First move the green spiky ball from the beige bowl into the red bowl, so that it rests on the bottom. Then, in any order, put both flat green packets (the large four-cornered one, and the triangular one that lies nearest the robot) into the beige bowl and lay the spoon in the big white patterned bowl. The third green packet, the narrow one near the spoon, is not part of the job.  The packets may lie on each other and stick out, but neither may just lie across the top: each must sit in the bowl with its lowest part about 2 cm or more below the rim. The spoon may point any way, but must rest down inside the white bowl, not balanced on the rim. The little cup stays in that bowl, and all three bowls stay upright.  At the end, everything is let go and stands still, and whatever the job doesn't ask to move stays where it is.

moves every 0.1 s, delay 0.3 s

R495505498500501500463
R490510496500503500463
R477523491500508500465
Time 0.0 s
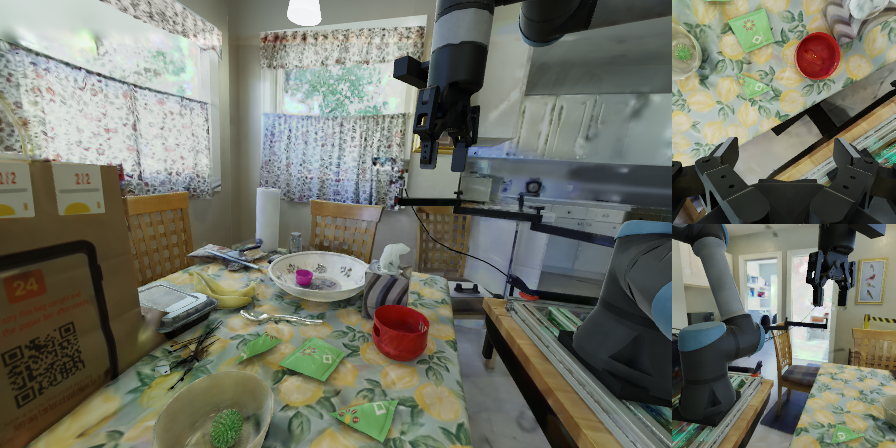C513 R541503354501600497576501565085

R468534487500512500481
R457546482500519499500
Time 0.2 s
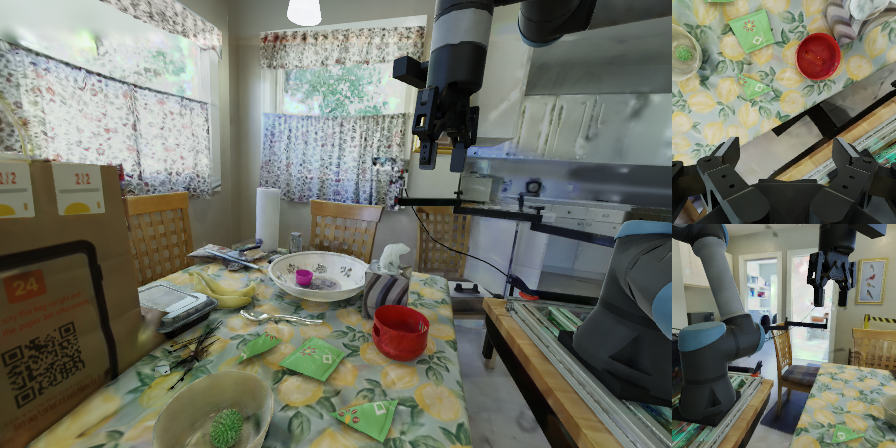C513 R539504353501600498577501564068

R453550480500524499500
R450553478500529499500
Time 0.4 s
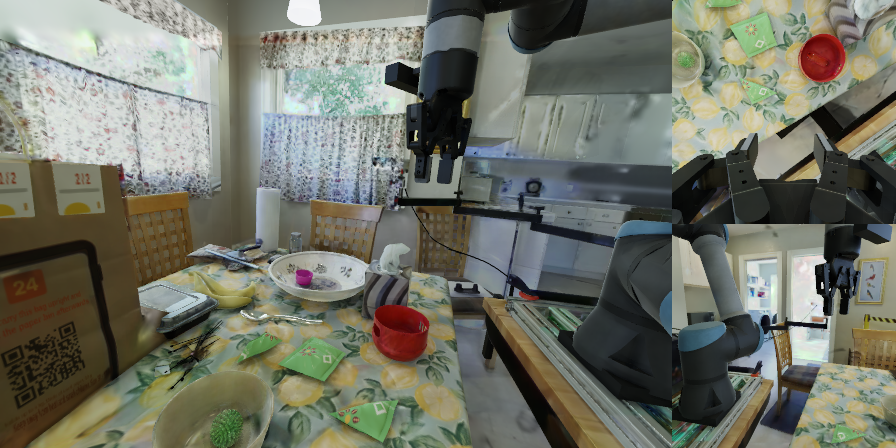C513 R533509352500600498582501558048

R451553479500530499500
R451554478500532499500
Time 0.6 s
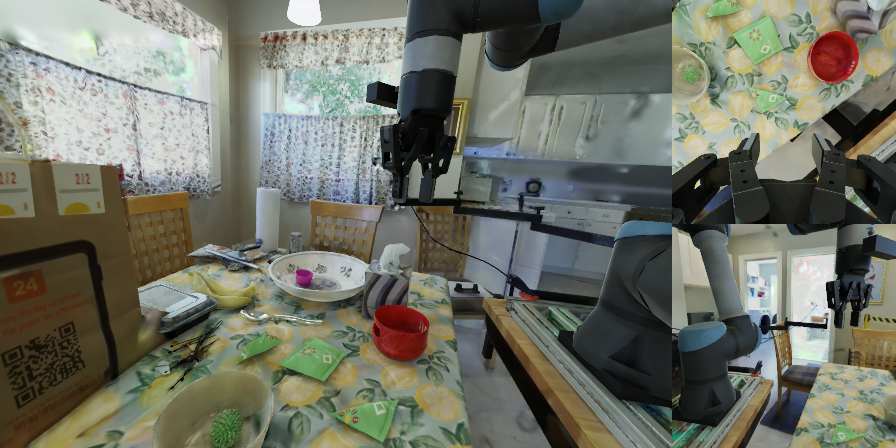C513 R525518348500600498589501546048

R451553479500533499500
R450553479501533499500
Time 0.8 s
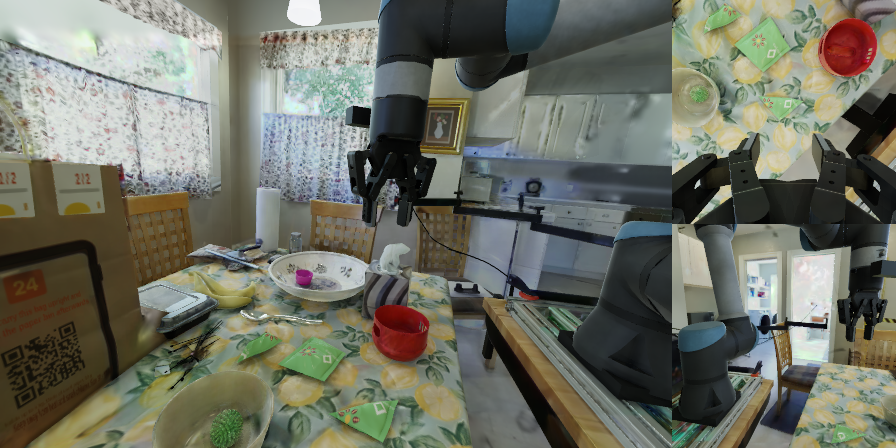C513 R515527345500600498596501528048

R450552480501533499500
R449552479501532499500
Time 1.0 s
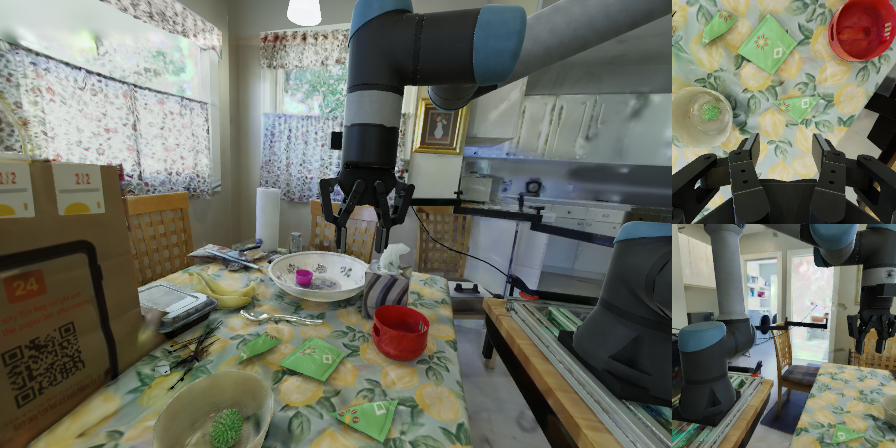C513 R506537341500600498600501507048

R450551480500531500500
R450552480500527500500
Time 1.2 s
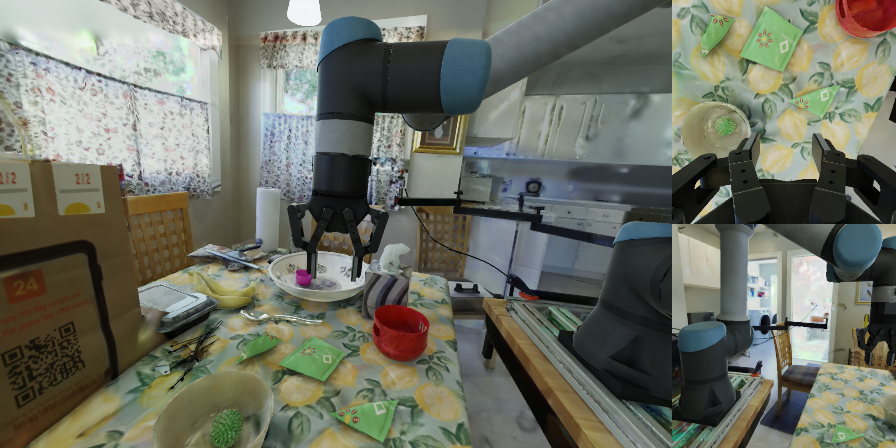C513 R496546338500600499599500486048

R451552480500525499500
R456550481500518499500
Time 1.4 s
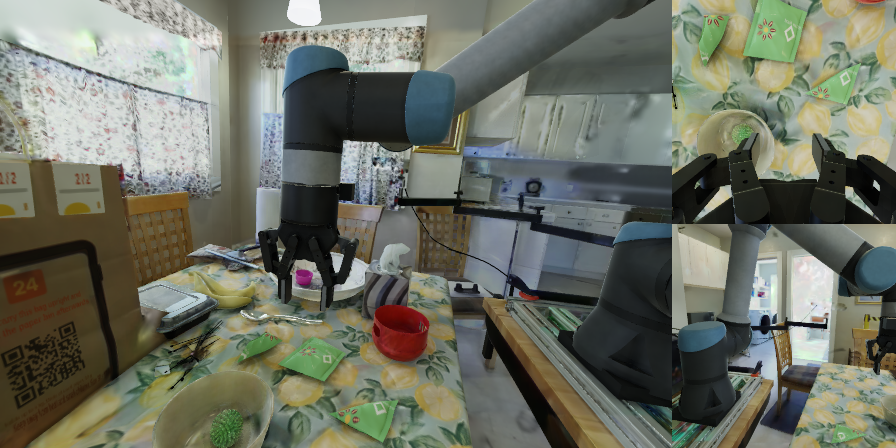C513 R487555334500600499594500467048

R461547484501514499500
R476536489501506500500
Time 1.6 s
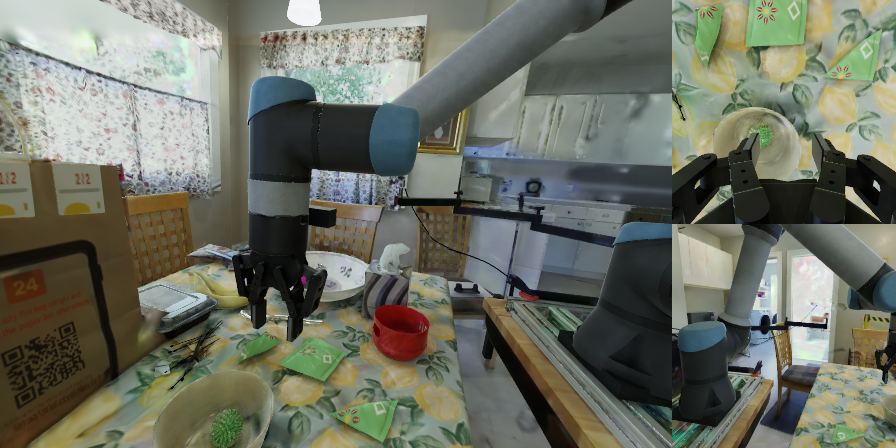C513 R478564331499600499588500452048

R486526493500503499500
R497513497
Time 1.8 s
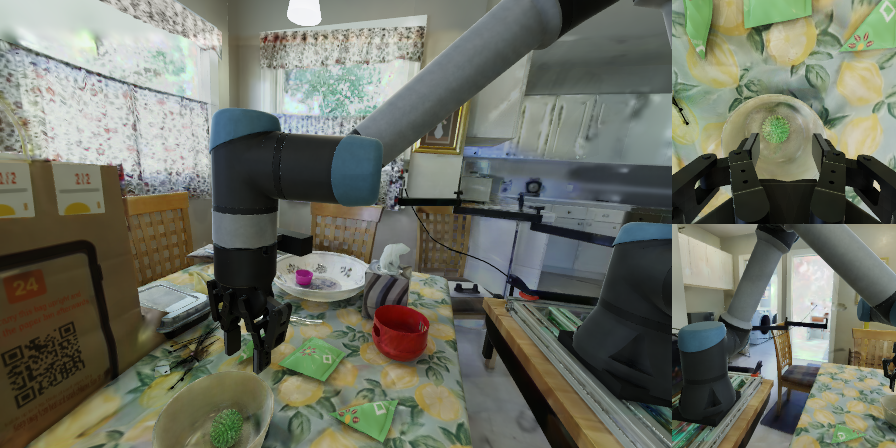C513 R470573328500600500583500444048

R499506499
R502502499
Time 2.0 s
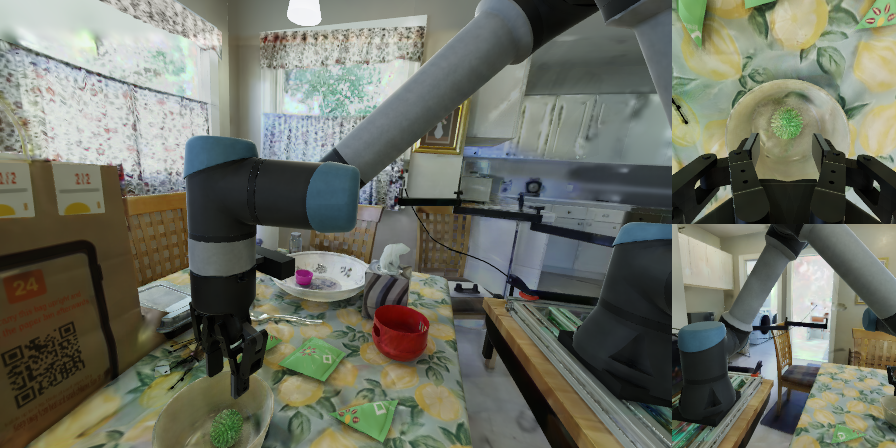C513 R467578327500600500581500442048

R502502499
R501502499
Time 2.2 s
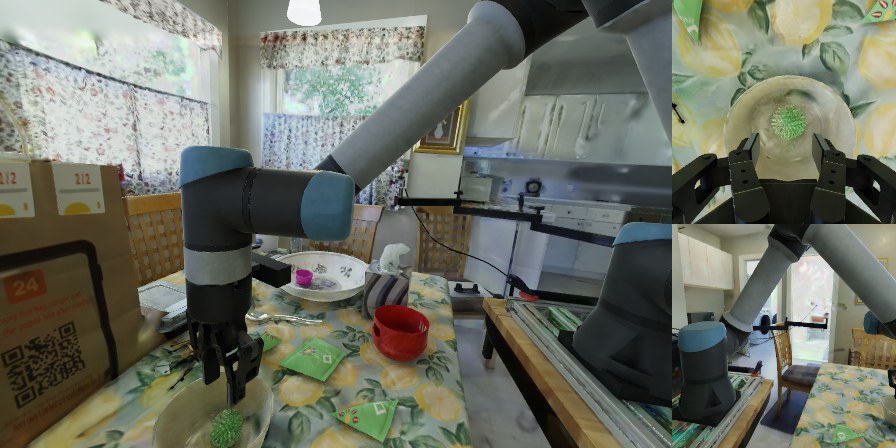C513 R466579326500600500581500442048

R502502499
R502501500
R502501500
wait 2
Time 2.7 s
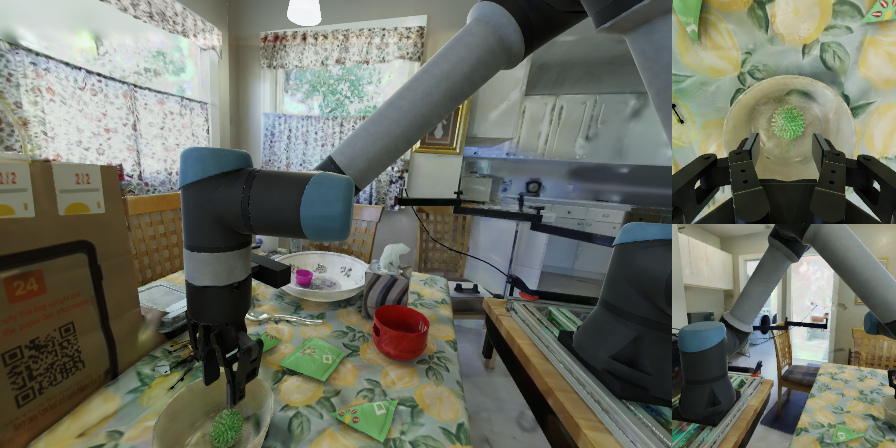C513 R466579326500600500581499442048

R502505498
R503510497
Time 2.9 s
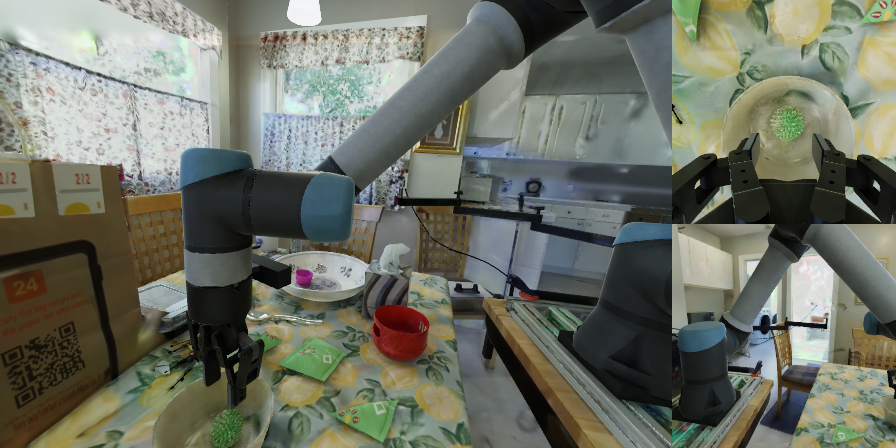C513 R467579326500600500581499442048

R503523497
R502533499
R501535499
R501531499
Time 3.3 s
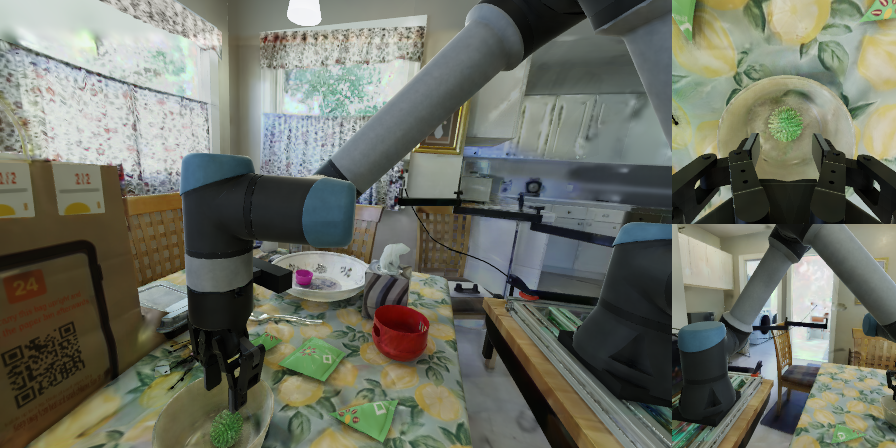C513 R467582326500600500581500442048

R501522499
R501516500
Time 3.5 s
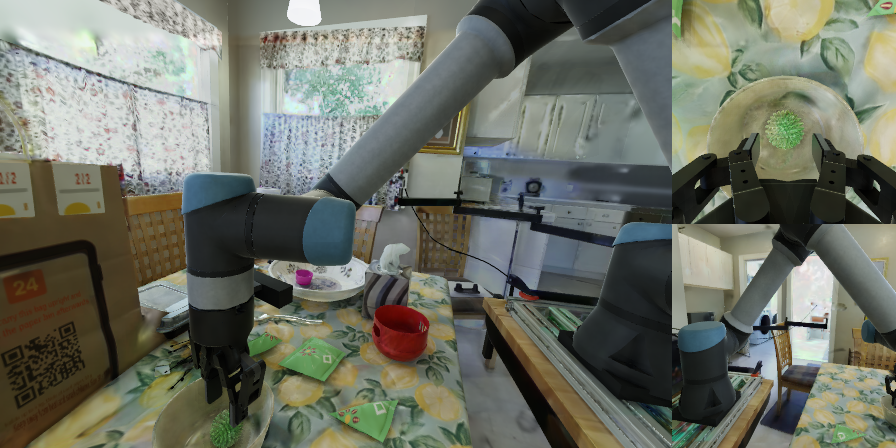C513 R467589326500600500581500442048

R501508500
R501504500
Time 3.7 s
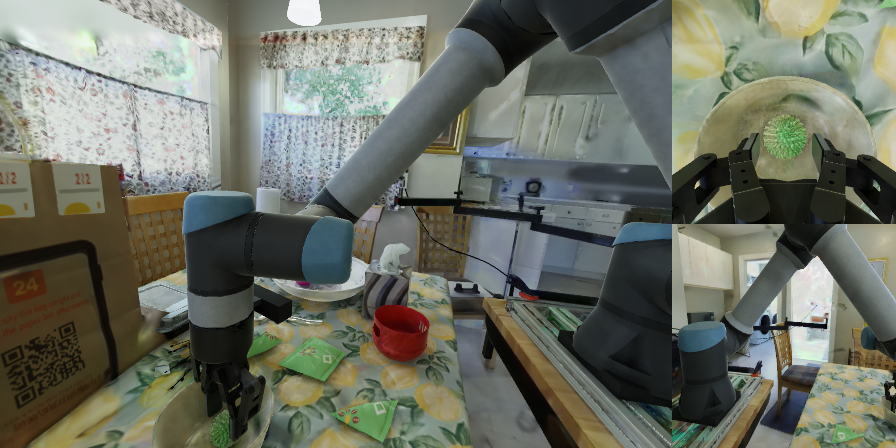C513 R467593325500600500581500442048

hold
hold
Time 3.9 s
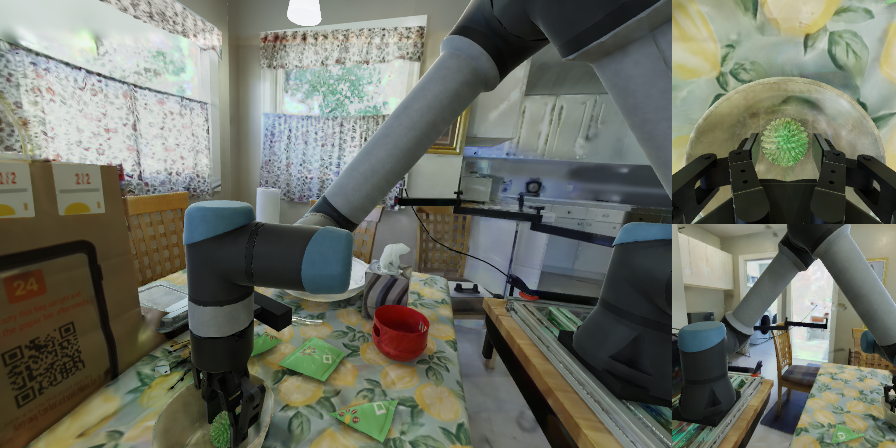C513 R467595325500600500581499442048

hold
hold
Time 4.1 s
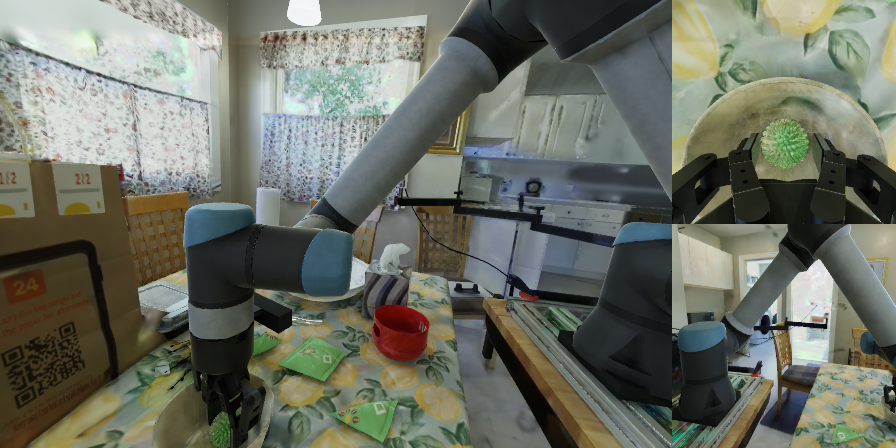C513 R467595325501600500581499442048

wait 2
R500501500500500500464
R500500500500500500464
R500500500500500500466
R500500500500500500481
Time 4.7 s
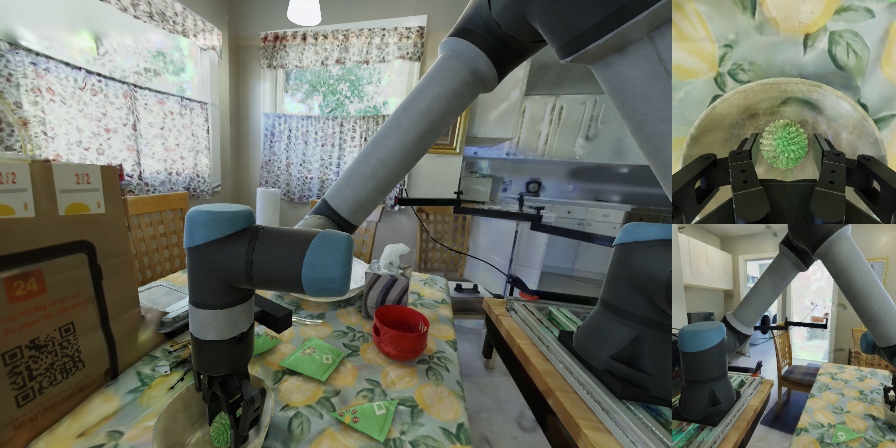C513 R467595325501600500581499442046

R500500500500500500481
R500500500500500500481
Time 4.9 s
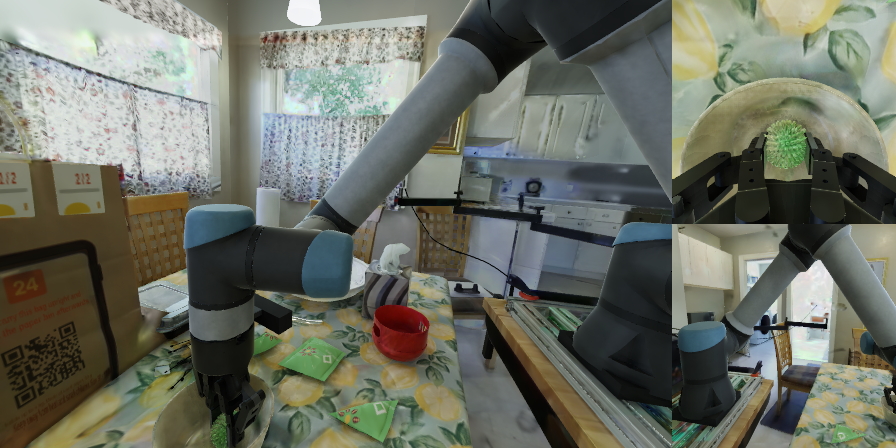C513 R467595325501600500581499442031

R500492500
R500485500
R502464502
R504448504500501501490
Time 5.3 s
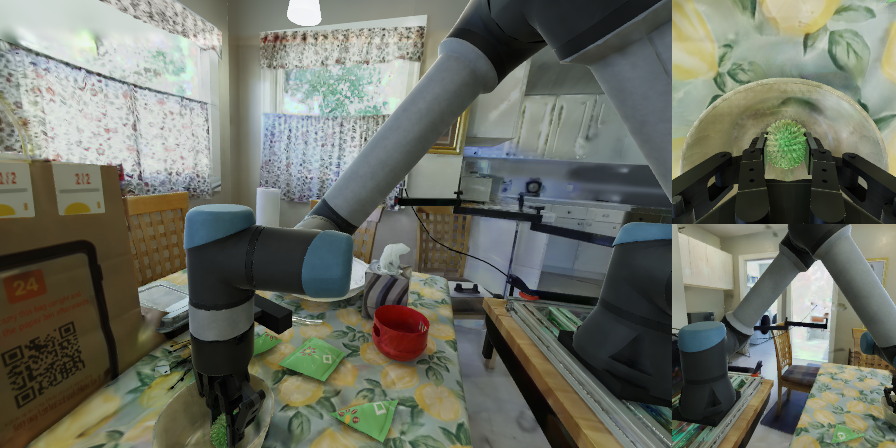C513 R467595325501600500581499442031

R518442516500503501490
R531447527500505501490
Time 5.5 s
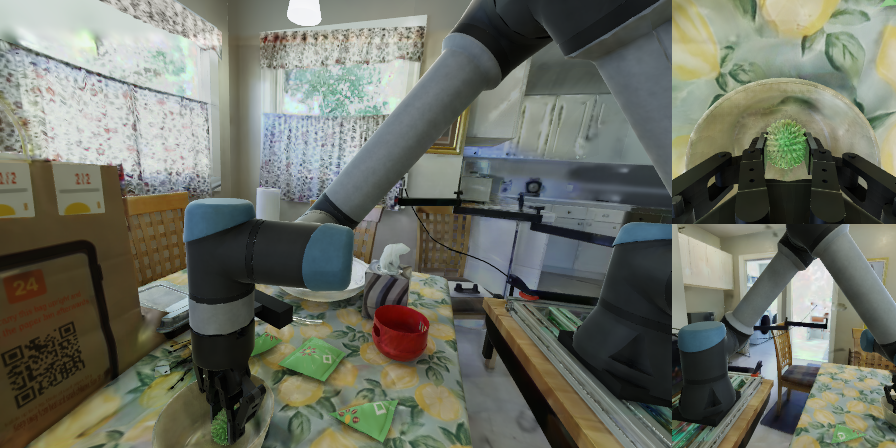C513 R468591325501600500581499442031

R547467541500507500490
R554481546501507501490
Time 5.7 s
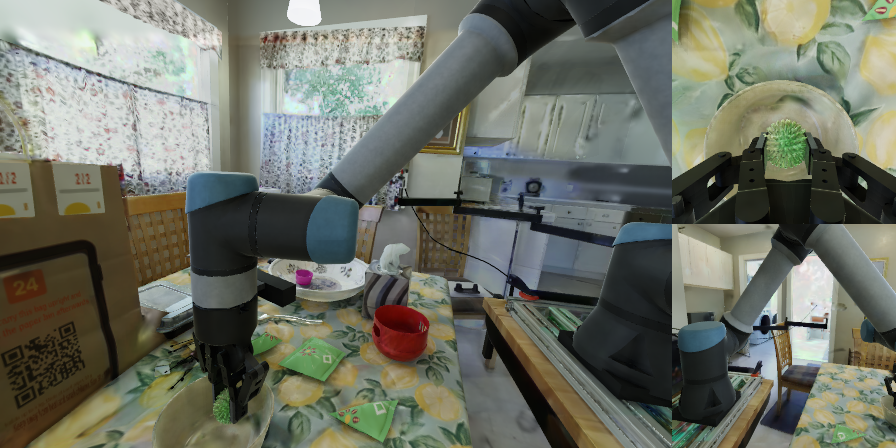C513 R470580327500600500581499441031

R559495550501508500490
R558497550500508501490
